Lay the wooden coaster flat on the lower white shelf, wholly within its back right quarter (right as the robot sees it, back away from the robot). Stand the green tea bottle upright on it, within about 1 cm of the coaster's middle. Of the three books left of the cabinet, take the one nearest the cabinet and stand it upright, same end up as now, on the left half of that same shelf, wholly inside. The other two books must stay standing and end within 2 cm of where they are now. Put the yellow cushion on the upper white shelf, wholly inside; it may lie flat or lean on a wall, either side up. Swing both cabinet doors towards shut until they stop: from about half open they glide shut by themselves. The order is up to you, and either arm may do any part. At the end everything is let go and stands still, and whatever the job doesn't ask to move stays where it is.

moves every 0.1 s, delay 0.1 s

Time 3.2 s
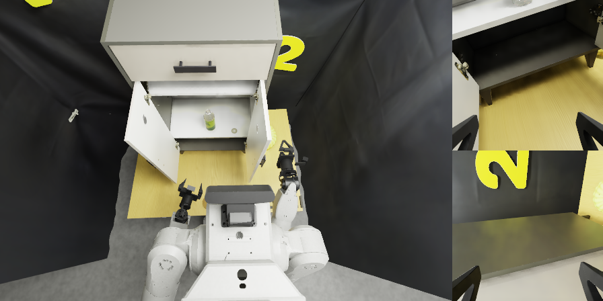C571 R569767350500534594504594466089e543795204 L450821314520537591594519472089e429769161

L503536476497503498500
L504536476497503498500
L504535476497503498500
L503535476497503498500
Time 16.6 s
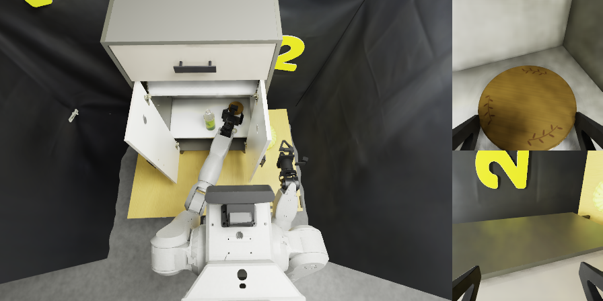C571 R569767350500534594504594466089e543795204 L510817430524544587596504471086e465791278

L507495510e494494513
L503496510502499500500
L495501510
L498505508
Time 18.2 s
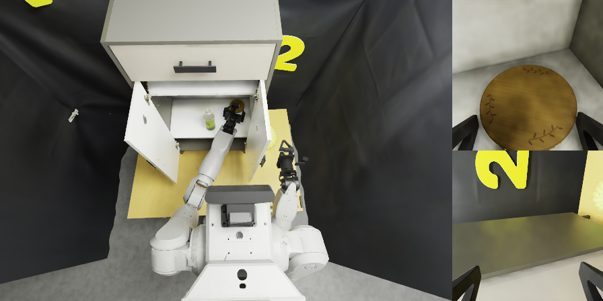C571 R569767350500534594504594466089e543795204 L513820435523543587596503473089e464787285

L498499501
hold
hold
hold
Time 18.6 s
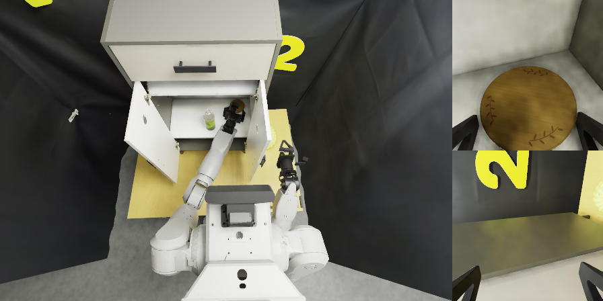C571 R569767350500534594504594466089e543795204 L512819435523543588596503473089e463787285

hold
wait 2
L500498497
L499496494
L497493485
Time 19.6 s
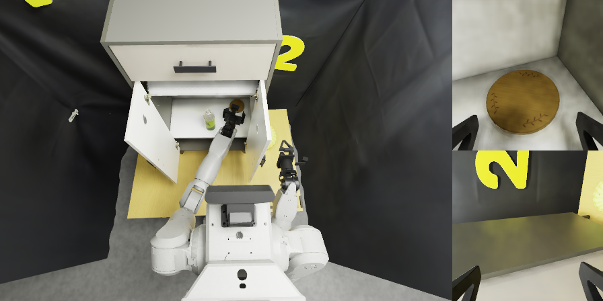C571 R569767350500534594504594466089e543795204 L512812427526540588595504470089e457791278

L494498463500505500500
L496497462501505500500
L497499461501505500500
L496499461500504499500
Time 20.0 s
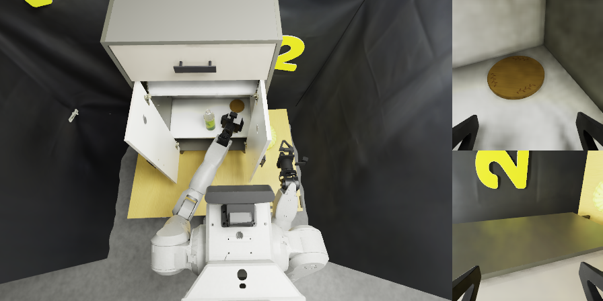C571 R569767350500534594504594466089e543795204 L510809414531538587593505464089e449796267

L494498462500502499500
L493497462500501499500
L492497463501500498500
L488497466501498498500
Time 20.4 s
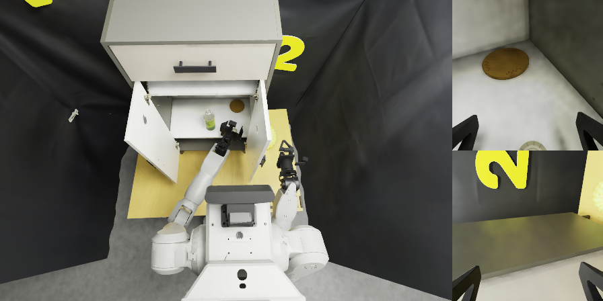C571 R569767350500534594504594466089e543795204 L510807399535536586592504461089e442798255

L485497468
L482496474501499499500
L477495480502499498500e488501473
L469496488e486500478
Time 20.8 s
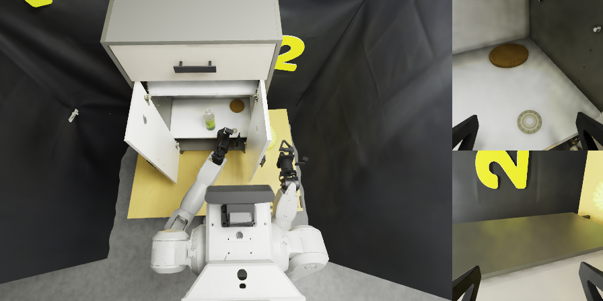C571 R569767350500534594504594466089e543795204 L504804389535533588593502463089e437800244

L468498491501499499500
L467497494
L464496497501500499500
L463496498501500499500
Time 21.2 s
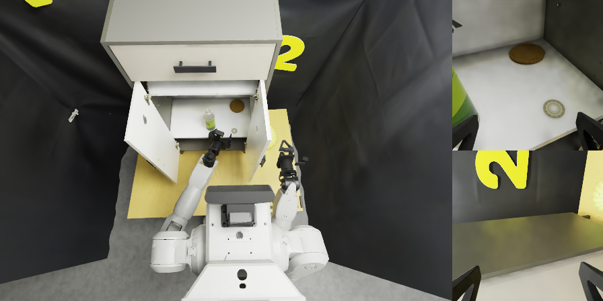C571 R569767350500534594504594466089e543795204 L491801386534531589593502464089e431799238

L464497497502500499500
L467497496
L471499496501500499500
L478499497
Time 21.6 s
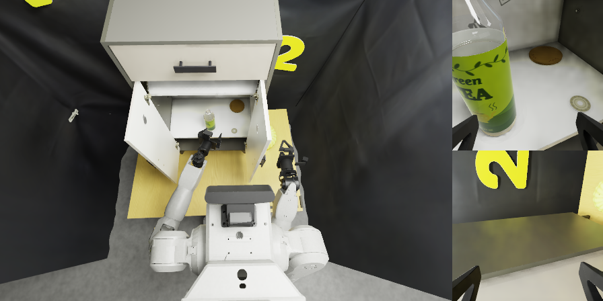C571 R569767350500534594504594466089e543795204 L477799386534528590593502464089e423797235

L483499498
L486499498
L488499498
L489500498500500500500
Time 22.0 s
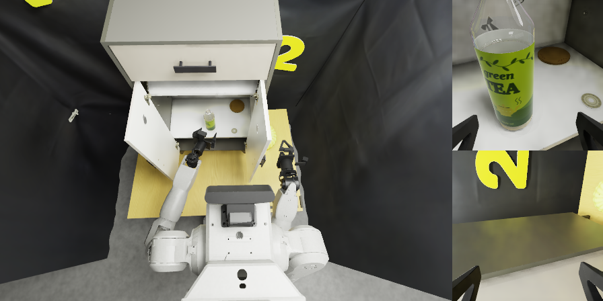C571 R569767350500534594504594466089e543795204 L471798385535527590593501464089e419796233

L491501497
L493501497500500499500
L493501498
L493501498
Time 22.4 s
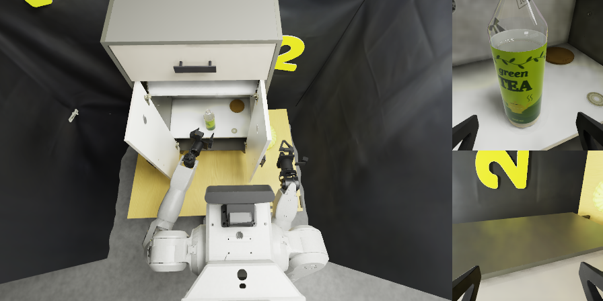C571 R569767350500534594504594466089e543795204 L467797385535526590593501464089e417795232

L492501498
L494501499
L498501498
hold
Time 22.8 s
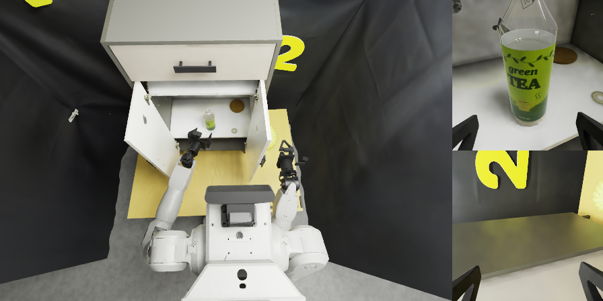C571 R569767350500534594504594466089e543795204 L465797385534526590593501464089e416795232

hold
hold
L500501498
hold
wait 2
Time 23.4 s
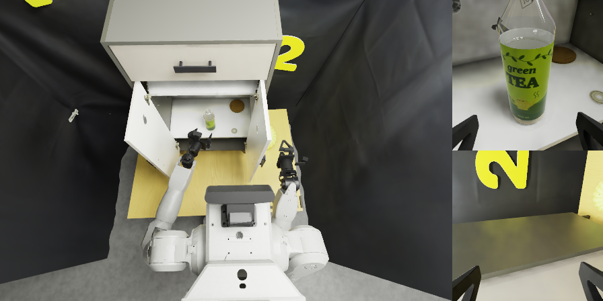C571 R569767350500534594504594466089e543795204 L465797385535526590593501464089e416795232

hold
L501500504
L503501508
L507501518501500500500
L511500527
L514497533
L514495535
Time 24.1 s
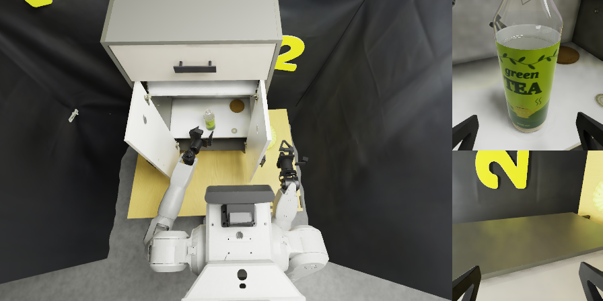C571 R569767350500534594504594466089e543795204 L467799391535527590593500464089e418795237

L508496523
L508497520
L509498520
L506501516
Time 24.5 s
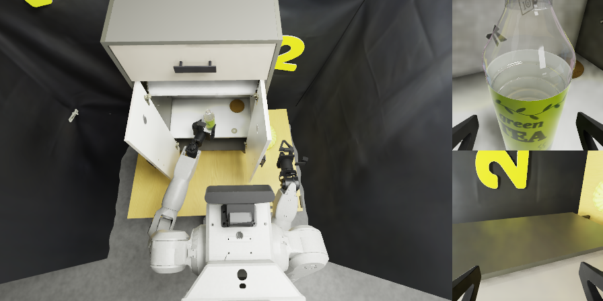C571 R569767350500534594504594466089e543795204 L470798400535526590593500464089e422796246

L506496512
L505496509
L503499506501500500460
L502500503500500500460
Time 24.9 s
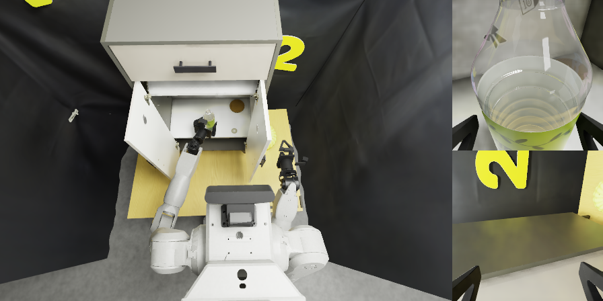C571 R569767350500534594504594466089e543795204 L472798404535526590593500464082e424796250

L501500501500500500461
L501500501500500500478
L501500501500500500479
L501500501500500500479
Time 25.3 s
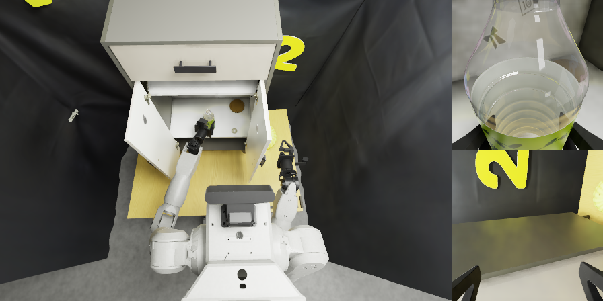C571 R569767350500534594504594466089e543795204 L472798404535525590593500464058e424796251

hold
L500496501
L500493501
L500487501
L500481501
L500481501
L499485501
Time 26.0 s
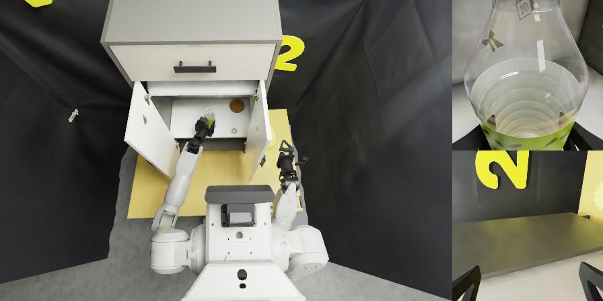C571 R569767350500534594504594466089e543795204 L473795404535526590593500463058e424796251

L498493501
L499497500
L498498500
L498498500
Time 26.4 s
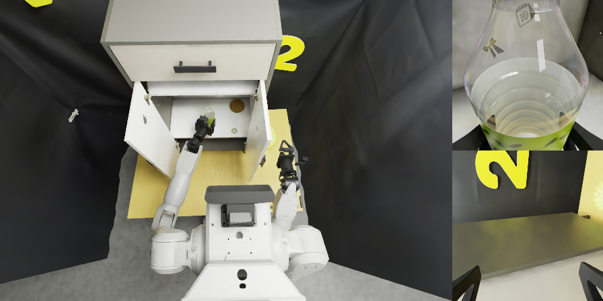C571 R569767350500534594504594466089e543795204 L473792404535526590593500463058e424796252

L498498501
L499498500
L499498500
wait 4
L503500503
L507500506
L516499514
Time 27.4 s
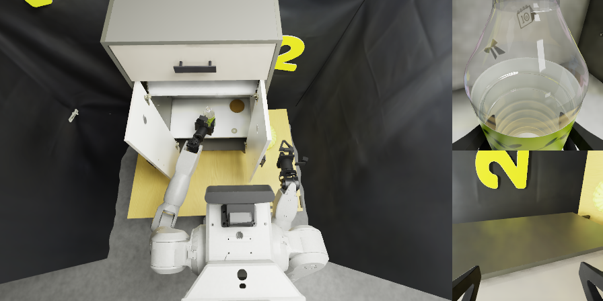C571 R569767350500534594504594466089e543795204 L473792405535525590593500464058e425796253

L524500520
L531498524
L531496526
L529496527
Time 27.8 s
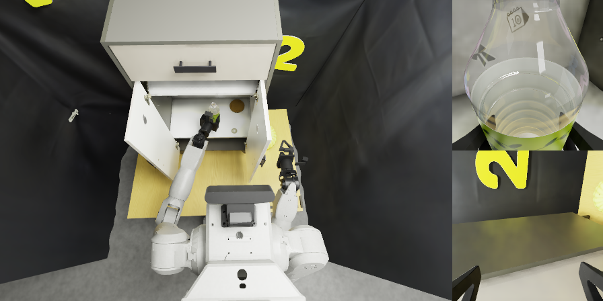C571 R569767350500534594504594466089e543795204 L481792412535526590593500464058e430795260

L529497526
L530498525
L531497525
L531496525
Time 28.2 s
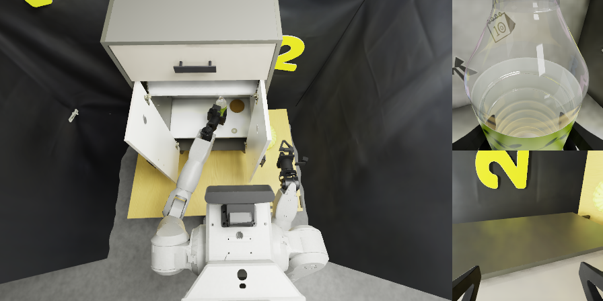C571 R569767350500534594504594466089e543795204 L491793422535526590593500464058e439793271

L530496526
L530496526
L531496525
L520495515
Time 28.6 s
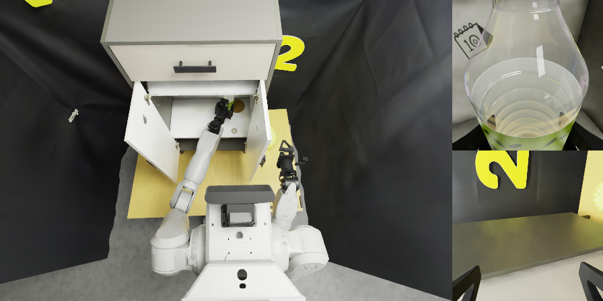C571 R569767350500534594504594466089e543795204 L502793432535526590593500464058e447790280

L518496513
L518498514
L517503515
L515496509
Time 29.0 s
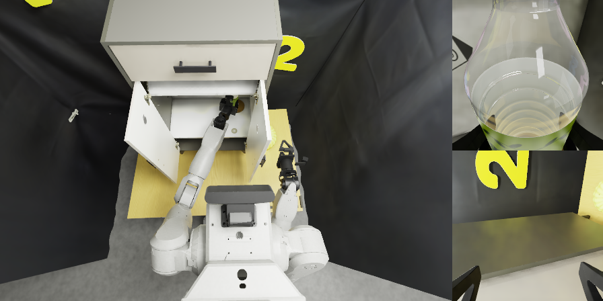C571 R569767350500534594504594466089e543795204 L508793438534527590593500464058e453787286

L514495507
L510500508
L509503508
L509502505
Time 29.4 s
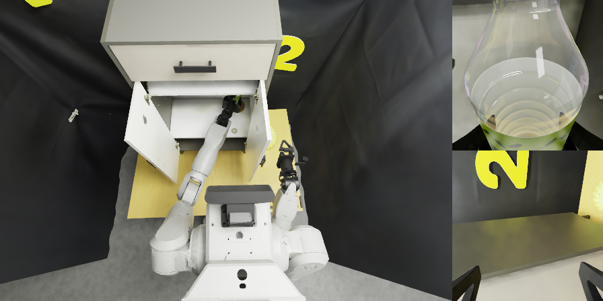C571 R569767350500534594504594466089e543795204 L512793441535526590593500464058e456785290

L507502503
L505505501
L503507501
L503506500
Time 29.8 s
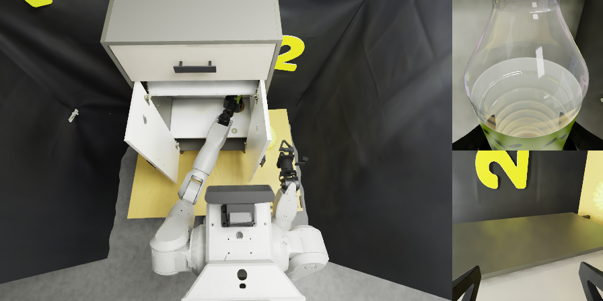C571 R569767350500534594504594466089e543795204 L513794443535526590593500464058e457784291

L504505499
L504502500e496499502
L504501500e496499502
L502499500
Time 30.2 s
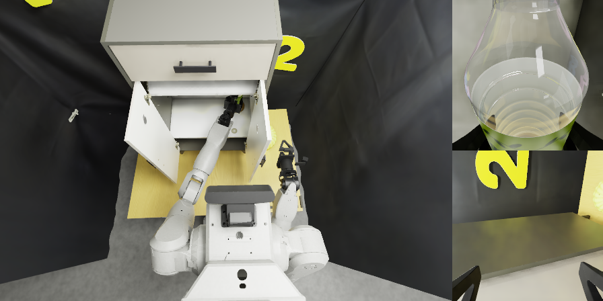C571 R569767350500534594504594466089e543795204 L515796442535526590593500464058e457784291

L497498501
L498499501
hold
hold
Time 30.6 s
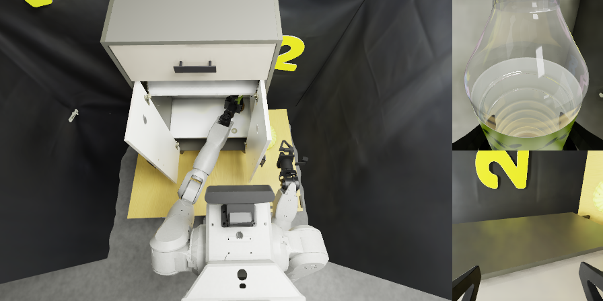C571 R569767350500534594504594466089e543795204 L514796442535526590593500464058e457784292

hold
L501499500500500500527
L500500500500500500527
L500500500500500500521
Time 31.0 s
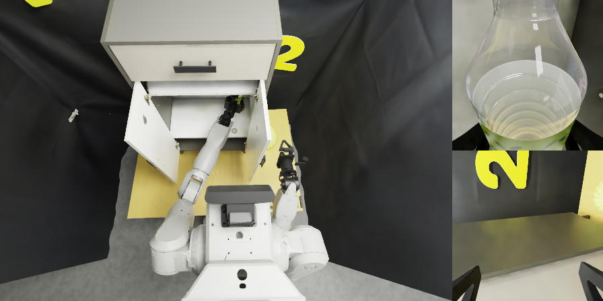C571 R569767350500534594504594466089e543795204 L514796442535526590593500464071e457784292

hold
hold
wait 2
L499500497
L498500494
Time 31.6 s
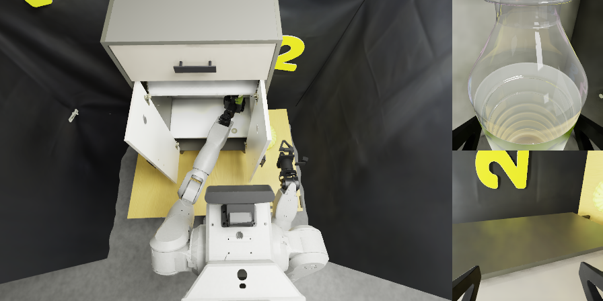C571 R569767350500534594504594466089e543795204 L514795443535525590593500464083e457784291

L494499485
L490500478
L487502471
L486500471
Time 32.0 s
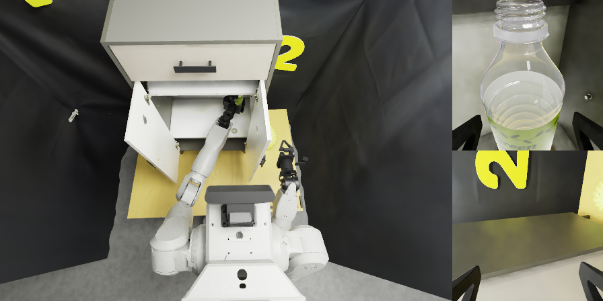C571 R569767350500534594504594466089e543795204 L513791437536524590593500463083e454787287

L489500479
L490492480
L489486475
L490482479
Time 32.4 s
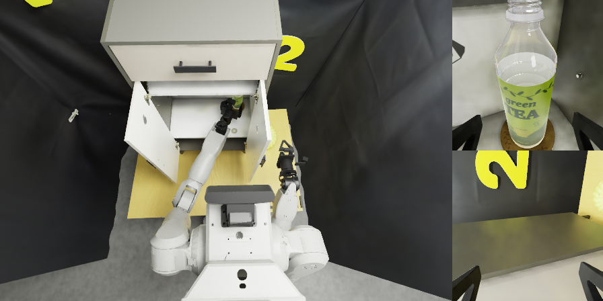C571 R569767350500534594504594466089e543795204 L509788428535525590593501464083e449791280

L491493485
L495501492
L498503496
L499503499
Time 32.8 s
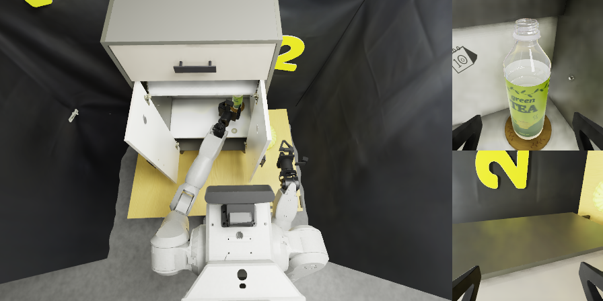C571 R569767350500534594504594466089e543795204 L507784424535524590593501464083e446792276

L499503499
L499502499
L499502499
L499502499
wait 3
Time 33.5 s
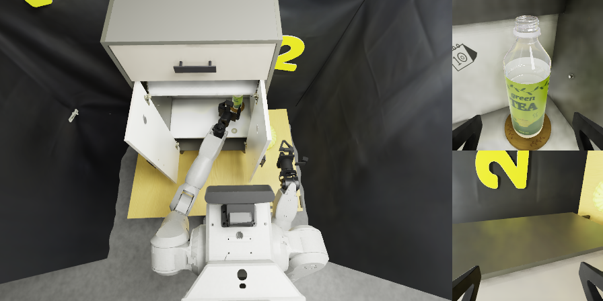C571 R569767350500534594504594466089e543795204 L507785423535525590593500464083e446792276

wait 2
L498501496
L496502492
L490506482499499501500
L486509474
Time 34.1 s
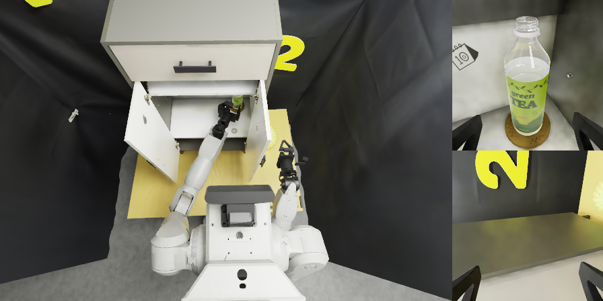C571 R569767350500534594504594466089e543795204 L506784421535525590593500464083e445793273

L483511469498499501500
L483513467
L482512467498499501495
L482511466498498501495
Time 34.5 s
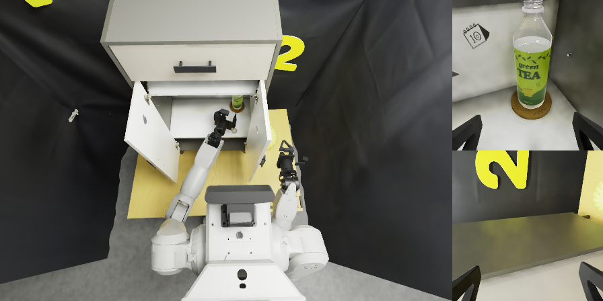C571 R569767350500534594504594466089e543795204 L500787409533527590594501465082e440796263

L483510467
L485510467498499500500
L484511467
L483510468498499501500
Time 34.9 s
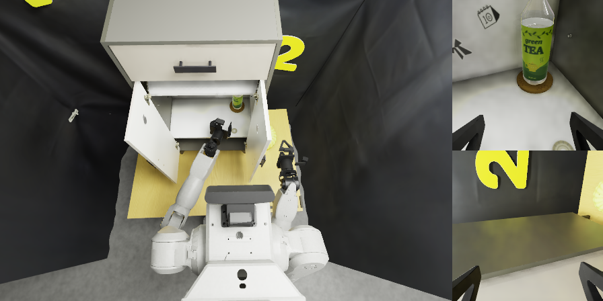C571 R569767350500534594504594466089e543795204 L493791397531529591595500468078e434798250

L483511467
L483511467498499501500e491501464
L483511467e491500463
L484511466498499500500
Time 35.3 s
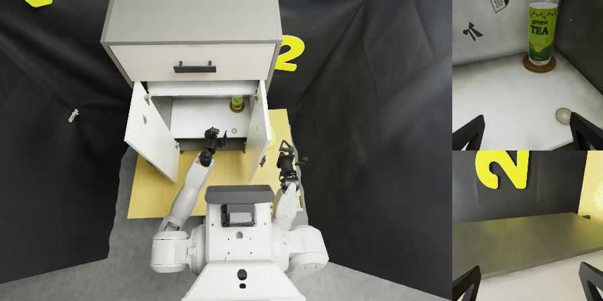C571 R569767350500534594504594466089e543795204 L486794385529531591595500470078e429799237

L487511466498499500494
L484511467498499501494
L482510469499498501500
L481510469499498501500
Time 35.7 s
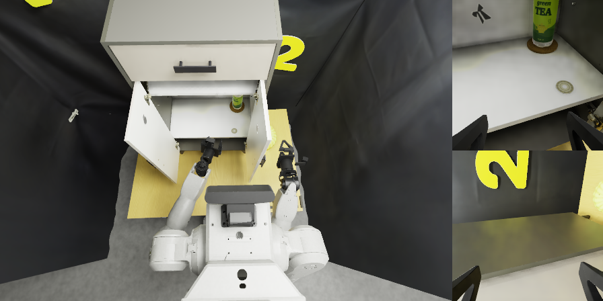C571 R569767350500534594504594466089e543795204 L480798372527534590596500471072e425797223

L481512468
L481513468498498500500
L480513469
L482512469499498500495
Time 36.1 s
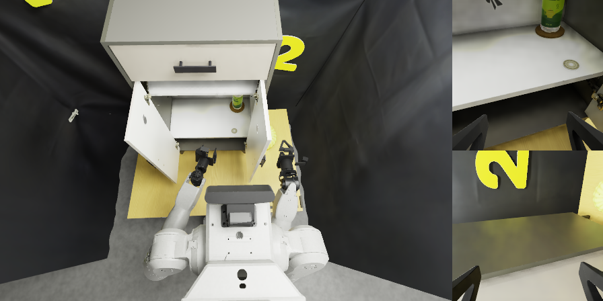C571 R569767350500534594504594466089e543795204 L471802358524535590597500475072e420793208

L482513469499498500495
L481513470498498501500
L481513469498498500500
L481511469499498500500
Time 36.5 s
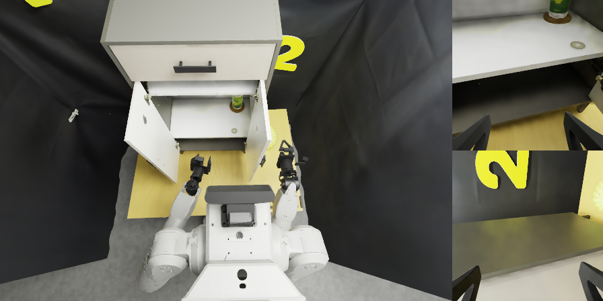C571 R569767350500534594504594466089e543795204 L464806348521537591597500477067e416788197

L482512469
L482513468498498500500
L480513469498498500500e496480468
L482512469498498500500
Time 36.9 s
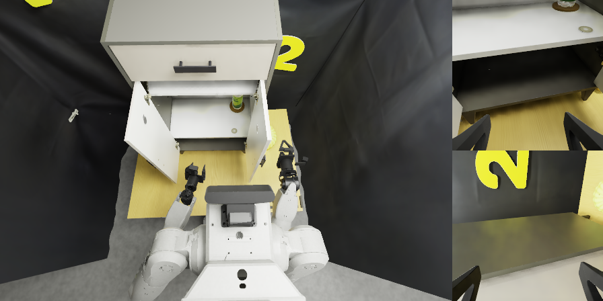C571 R569767350500534594504594466089e543795204 L456810337518538591598500480067e413780184

L483513469498498500495
L483512469499498500495
L481512469499498501500
L482512469
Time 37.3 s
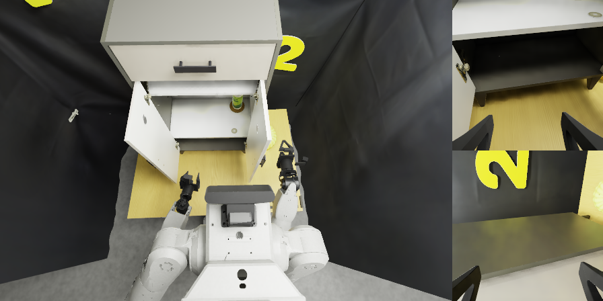C571 R569767350500534594504594466089e543795204 L448814325514539591599501484062e411772173

L482512469498499500500
L481512470498498500500
L479512474
L478512478499499499500
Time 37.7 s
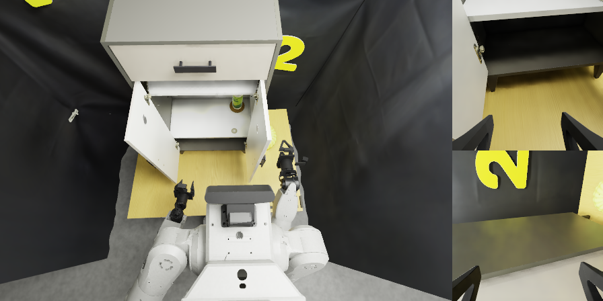C571 R569767350500534594504594466089e543795204 L441818314512541591599501487062e409763164

L472512484499498500500
L471511488
L469510492
L467510496499499500500
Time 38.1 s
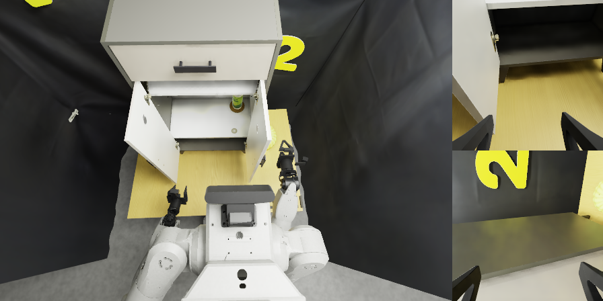C571 R569767350500534594504594466089e543795204 L430822309510541590599500489062e408758160

L465510499e503500498
L466509500e509504497
L465509499501498500500
L467510499
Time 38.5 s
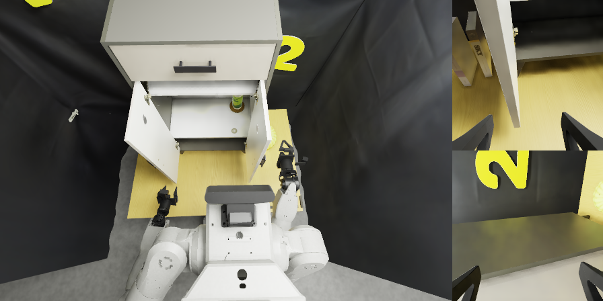C571 R569767350500534594504594466089e543795204 L415825308509542590599501489062e407756160

L466510500500499500500
L464508501e512511502
L465508502500499501500e519516502
L466509502501497499500
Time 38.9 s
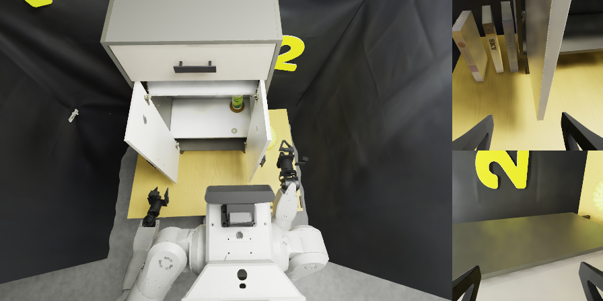C571 R569767350500534594504594466089e543795204 L401828307508542590599501490062e407757161

L474512505
L474509510501499500500e509518512
L478505519e514526517
L485506524503498500500
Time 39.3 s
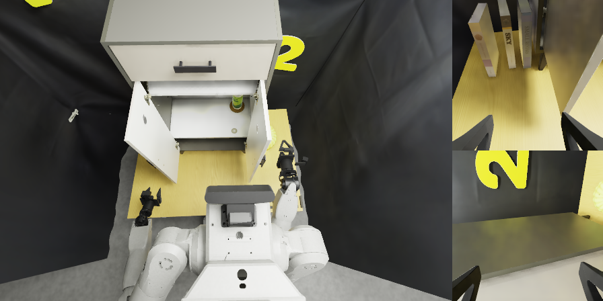C571 R569767350500534594504594466089e543795204 L389832308507542590600501492062e410763164

L497510529
L498510533502500500500
L500507538503501500500e508528531
L500505540504501500500e510529533
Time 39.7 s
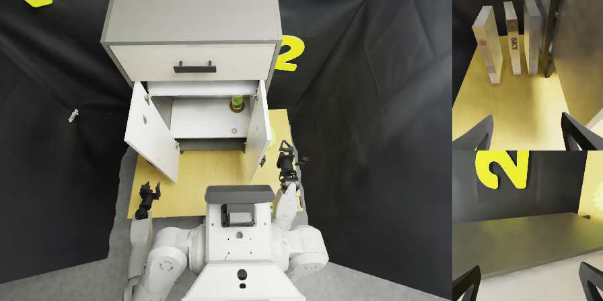C571 R569767350500534594504594466089e543795204 L387836319506540591600500493062e412772172

L501506541504499499500
L503508540503500499500
L503508538503500500500
L501506539504500500500
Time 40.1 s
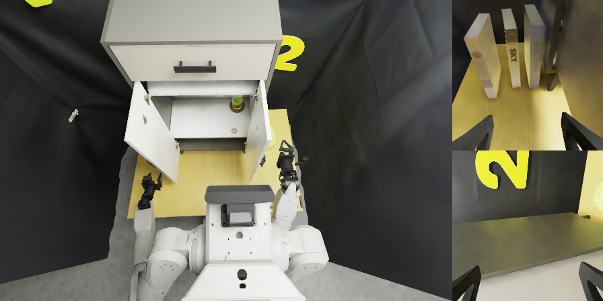C571 R569767350500534594504594466089e543795204 L387839333507537593600500493062e414781185

L501505538504500500500
L501505535503500500500
L500502526
L500502521502500501500
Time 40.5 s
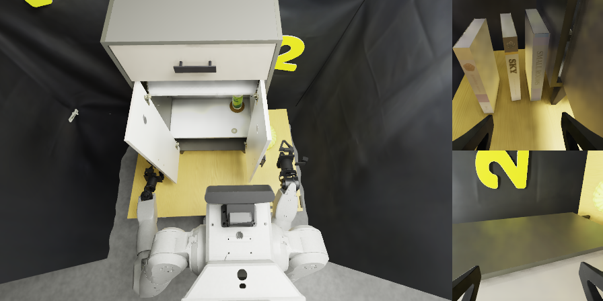C571 R569767350500534594504594466089e543795204 L387842347506534594600499493062e414787197

L500502518
L502504516
L502501514502501500500
L501500512
